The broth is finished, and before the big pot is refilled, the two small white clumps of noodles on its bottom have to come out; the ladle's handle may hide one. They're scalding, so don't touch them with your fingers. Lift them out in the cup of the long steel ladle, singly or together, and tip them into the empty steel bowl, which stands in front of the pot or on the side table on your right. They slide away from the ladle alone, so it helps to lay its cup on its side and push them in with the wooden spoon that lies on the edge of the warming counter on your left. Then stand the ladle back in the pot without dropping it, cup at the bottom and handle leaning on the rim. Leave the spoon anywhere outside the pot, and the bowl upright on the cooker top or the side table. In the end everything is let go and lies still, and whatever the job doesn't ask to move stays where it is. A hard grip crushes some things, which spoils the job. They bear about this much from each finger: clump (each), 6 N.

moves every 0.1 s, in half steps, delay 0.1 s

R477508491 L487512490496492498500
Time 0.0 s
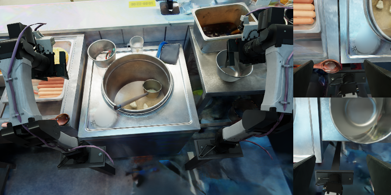C562 R589645370495586551600501508087 L398649359500590544600498505087

R456514483502498498500 L472524479493482495500
R419518485506500497500 L444536465489466491491
R399514488515502496500 L422538459489452489491
R386516493517508496494 L406544457489440487488
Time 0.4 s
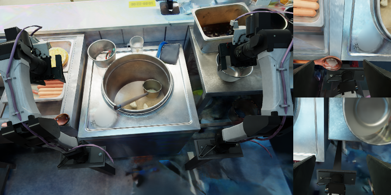C562 R579649368493586550599499514087 L392654356497593538599496516082

R388520495517514494494 L400550458490436485493
R381532502517518492494 L394558458488432483490
R376540508517520490500 L392564457486432482494
R368546509521520490500 L393564453488432484490
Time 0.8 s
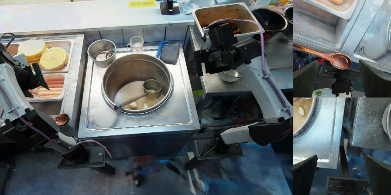C562 R556653367494582556598494519080 L374662348491595529586492551069

R360552510523520489500 L393560449487430488493
R357546504529520493494 L389554447489430491490
R353534503537520496494 L385552447489428495494
R351524503542520503494 L379548448490428497490
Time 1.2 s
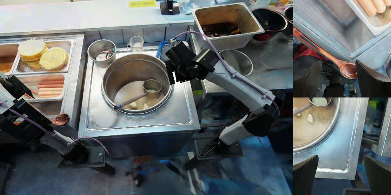C562 R529663366498577564597487519076 L355672340490598519560491579057

R344514504545518507500 L373540449492428501493
R340508506547516511500 L377536448491430505491
R341508502549512512500 L387536447489432505494
R343518498547510511495 L409534449490438503493
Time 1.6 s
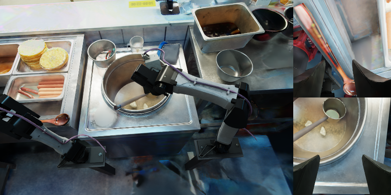C562 R502671363500565576597482516072 L336681331487599509527495596045

R346524494547508511495 L421530453492444503500
R350528491545506511494 L446516466493458505500
R355528487545504509500 L463502476495470507500
R379524486541504507500 L477494487497484508500
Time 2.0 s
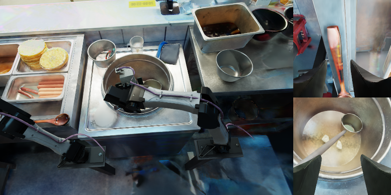C562 R475681361497549587597481514066 L326686324488599501501499600040

R403520485538504506500 L481492494499490508500
R427516488534504506500 L483494494499494506500
R437514489530504505500 L483494494499494506500
R457504489526502501500 L483494492499496506500
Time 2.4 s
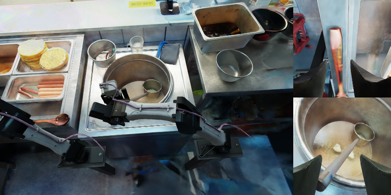C562 R459689358496536593597480512065 L326686324487599500497500600040

R471496489522502501500 L485494494499496506500
R485486492516502500500 L487496494
R490484497512504501500 L492498497
R490486499510504503500 L496500498
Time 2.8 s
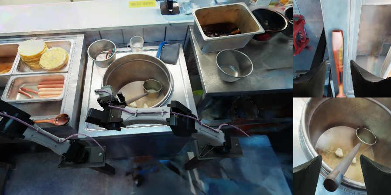C562 R455691357496529596597478511065 L324685323485599500496500600040

R492490497508502503500
R492492497508502503500
R494492495508502503500
R494494495506502501500
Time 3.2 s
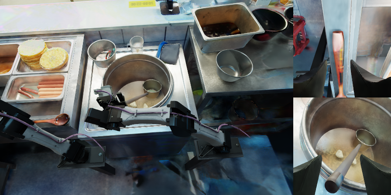C562 R455690357496527596597478510065 L324685323484599499495500600040

R494496495
R496498500
hold
hold
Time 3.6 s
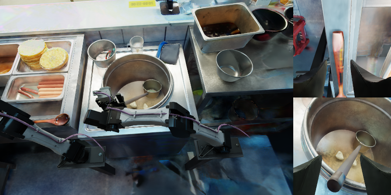C562 R454689356497525597597478509065 L324685323484599499495500600040

hold
hold
hold
hold
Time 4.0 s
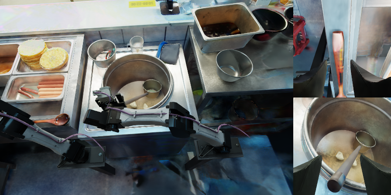C562 R454689356497525597597479509065 L324685323484599499495500600040

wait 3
R510532497498500496495 L494522499499498492500
R521566494499500492495 L486542498500498486500
R527582491499500492500 L494558495498498482500
R527572489499498494500 L511558495500498482500
R530532485500500502500 L504530502505500494495
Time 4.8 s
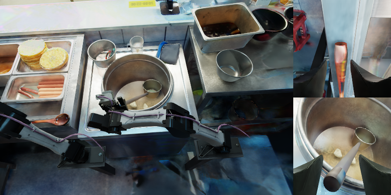C562 R456699356498525597597476509061 L322693321492600497494503600040

R539502480499500506500 L495512509506500503495
R541476477499502512495 L495504509506500503500
R543464479498504514495 L503504508
R546464481498508514493 L507504507
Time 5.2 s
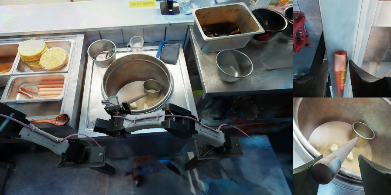C562 R462705353499526597596474508058 L321696322490599497493502600036

R551466480498508514495 L507504505
R553468480498510516494 L507504505
R557470480500510516500 L507504505
R558470483500510516494 L506502505502502498465
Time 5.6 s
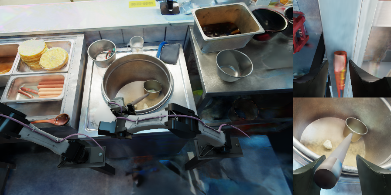C562 R470704350503527596596473505051 L321696322491600498493502600036

R560472483500510516495 L504500504502502498465
R560474485498510514493 L502498502502502500477
R558480487498512516495 L502498502502500500477
R546482489498510516495 L502498502502500500477
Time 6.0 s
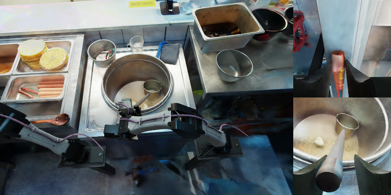C562 R479704348508528596596473500044 L321696322491600498493501600024

R531484492498510518500
R521482492498506516500
R513482493498504514500
R511482495497502510500
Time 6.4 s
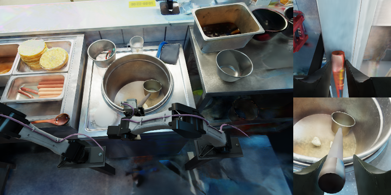C562 R483704348511528595597478495041 L321696322491600498493501600024

R511482495497500506500
R513480495
R513480495
R509482495
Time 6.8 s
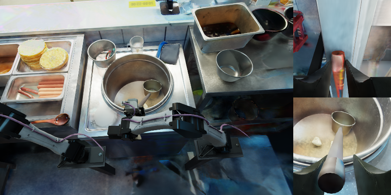C562 R484704347511529595598479495040 L321696322491600499493501600024

R502488496
R502494498
hold
hold
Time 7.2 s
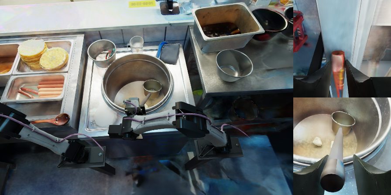C562 R484701347511530595598481495040 L321696322491600499493500600024

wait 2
R491498507500502500500
R484496514500504502500
R482496514500504504500
R484502512
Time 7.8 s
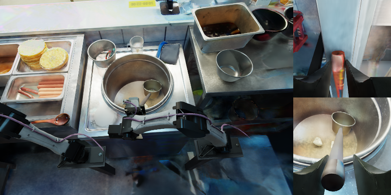C562 R484700347510530595598482495040 L321696322491600499493500600024

R493512509500504500460
R493512509500504500460
R495514511500504500475
R493514511500504498475
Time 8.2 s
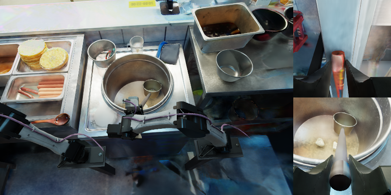C562 R483699347510530595598483495025 L321696322491600499493500600024

R495514509500502498475
R497512508
R501510506
R503510506
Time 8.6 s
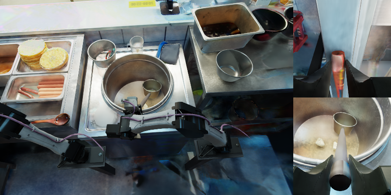C562 R482700347511530595598482494025 L321696322491600499493500600024

R503510506
R505510507
R506508505
R506508505
R506508505
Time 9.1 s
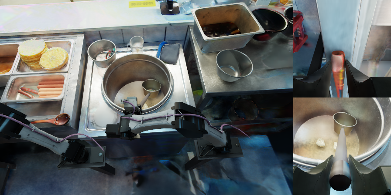C562 R482700347511529595598483494025 L321696322491600499493500600024

R506508505
R506508505
R506506503
R506506503
R506506503
R506506503
R506506503
R506506503
R506506503
R506506503
R506506503
R501466510493502505490 L489470505502500504490
R498426518490502513490 L479442508503500510490
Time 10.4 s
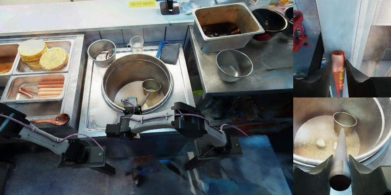C562 R481700347511529595598483494025 L321696322492600499493500600024

R533422530483502512490 L505432523507508513490
R568422538478502514490 L534442538511514511490
R589426532480498516490 L570450560517522508490
R592436523484496516490 L583450582523528509490
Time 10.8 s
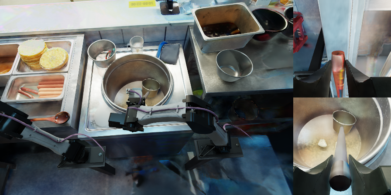C562 R486694353510538592599492492025 L325688324489599501496498600024

R584446522486494515490 L589450603529534511490
R580448523486494517490 L598452614533538512490
R575448529486494515490 L605454619535540512490
R573450533484494514490 L609454619535540510490
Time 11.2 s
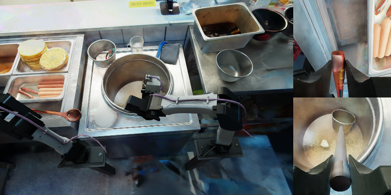C562 R499687359505547588599508490025 L340681340484597518516485597024

R566452538484496514490 L612454616535538508490
R564456540484496514490 L614456614535538508490
R557452545486496515490 L618456610534538506490
R551448550488496517490 L620454609532538506490
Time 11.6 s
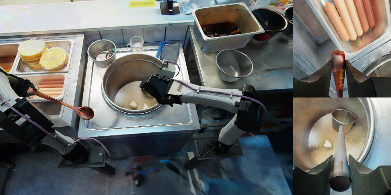C562 R509681369500557582597520485025 L359674359483590539541470586024

R544446557488496517490 L623454605532538506490
R537442565488496517490 L625456601532536506490
R532458570484498514490 L628456595530536505490
R530472572483500510490 L628454593530536505490
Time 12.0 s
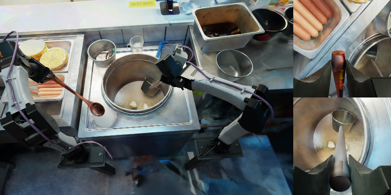C562 R518677380496566575593530479025 L380667377490581558562460567024

R530478568483502510490 L628452595530538505490
R535482564483502510490 L628450597529538507490
R527472545489500509490 L630452597529538507490
R517458528495498506490 L631454604529538509490
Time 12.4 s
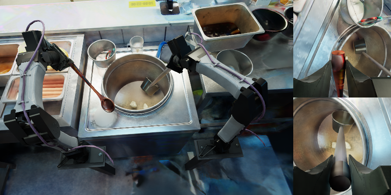C562 R526675394493575566588536469025 L403660392503570572578453542024

R501436508 L634462598525538511490
R490414499506492499490 L634468592525540513490
R485400492510492499490 L637468582528542517490
R481394494514492502490 L640470577530544522490
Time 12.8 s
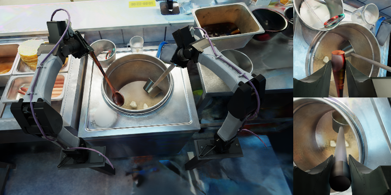C562 R530673396495580560588532464025 L427654406520558579586452514024

R464400482517492506490 L644482559529548526490
R451404470521490508490 L645494549529552529490
R455386469526488517490 L635510530526554533490
R460366465529486524490 L629518517528556535490
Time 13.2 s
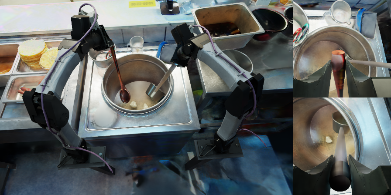C562 R530671394497583556590527465025 L452652412536550579591461483024

R466356462527482531490 L619526500526558537490
R465344456526476537490 L618530489524562539490
R457342453525472543490 L609538480522562539490
R453346452523470545490 L601542475520560537490
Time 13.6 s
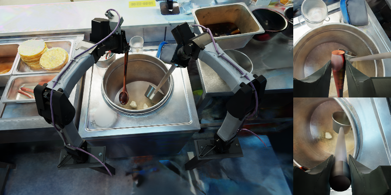C562 R529668391492583555591529469025 L472657409550550570586480453024

R450364448517468542490 L581532475519552530490
R448382444514466540490 L565526479515546526490
R443414437508464535490 L525486477512530519490
R437436434504464533490 L495448471510520515490
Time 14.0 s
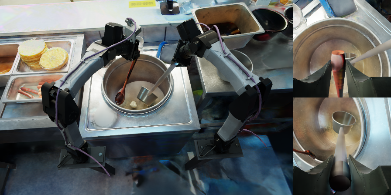C562 R527664387479584550590536477025 L483663402559555559573495432024

R429454431504464533490 L469430468506510515490
R419466434503462530490 L452426462500506518490
R416470442505464529490 L443434457497504522490
R410474445505464529490 L436444462495502522490
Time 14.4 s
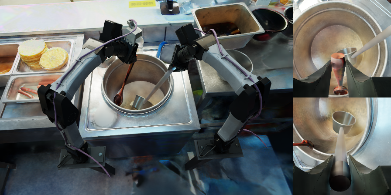C562 R523670383471586542591539484025 L478660393556566550568497427024

R407472455507468527490 L430462464493498523490
R410468463507470525490 L425472465493496523490
R419458469509474525490 L433480470495498524490
R429448472509478525490 L440484477497498522490
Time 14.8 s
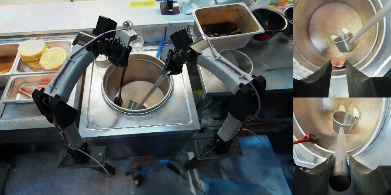C562 R516675382464585539590542493025 L468658383547579539568496426024

R441440469509482523490 L468496516506496517490
R443438467509482523490 L492508549513494514490
R445436468509484523490 L511524582519490512490
R445436468507484523490 L526542604523486513490
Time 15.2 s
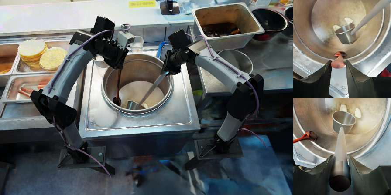C562 R514676382462584539590543495025 L464658383541582540569501428024

R448438466508484521490 L529588602513478514490
R448436466508484521490 L530624588503472510490
R453438470508488521490 L531648578496464504490
R468440482508492519490 L532656574492460499490
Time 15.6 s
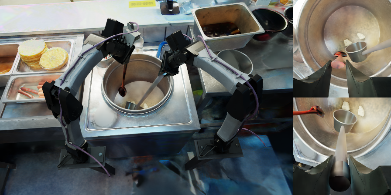C562 R510675380459583537590545499025 L470669399536578552575509434024

R485444492508498515490 L532640570493458493490
R494452501509502511490 L531626566495460489490
R498466502505502507490 L524604555497464490490
R500486502 L519590546497468492490
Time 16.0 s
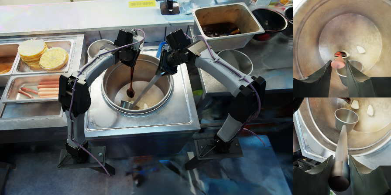C562 R507669378452579538586551503025 L475689410530576557586504449024

L514568536499474492490
R504510500 L512550532501478494490
R504510500 L508536519500484498490
R504510500 L507530513500490500490
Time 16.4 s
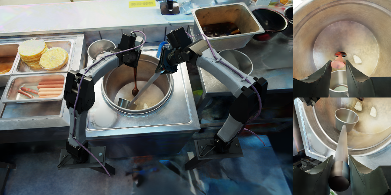C562 R507667378451578539585552503025 L477696415528574561591499459024

R504510502 L505528511500494502490
R504510500 L505530507
R504510500 L505530507498496504490
R502508502 L503530506
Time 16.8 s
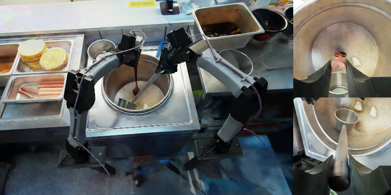C562 R507667378451578539585552503025 L477696416528573562592498461024

R502508502 L503524506
R502508502 L501512506
R502506504 L501498506
R500506502 L503490506
